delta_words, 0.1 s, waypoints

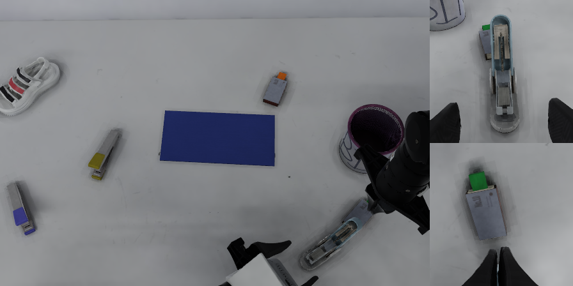R 245 781 276, -7 100 -5, 55 0 -83, 0. L 119 808 191, 76 41 50, 55 0 -83, 57. Camera 868, 0 90 44, 100 0 0

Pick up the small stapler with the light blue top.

R right 1 away 1 tipaway 0 L down 7 away 2 ccw 1 open 1
